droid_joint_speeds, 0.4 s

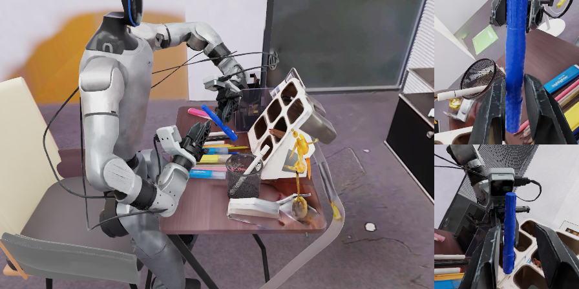R joints -14 -41 49 23 3 -80 -3, 196 -48 169, 34 84 41, 73 -51 45, 31. L joints -81 57 -108 17 -46 -56 -38, 237 4 146, -21 -92 -34, -79 37 -50, 14. Camera 295 -835 654, -7 82 -57, 100 8 -1

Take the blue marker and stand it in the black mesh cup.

[0.00, 0.00, 0.00, 0.00, 0.00, 0.00, 0.00, 0.61, 0.00, -0.01, 0.00, 0.02, -0.01, -0.01, -0.01, 1.00]
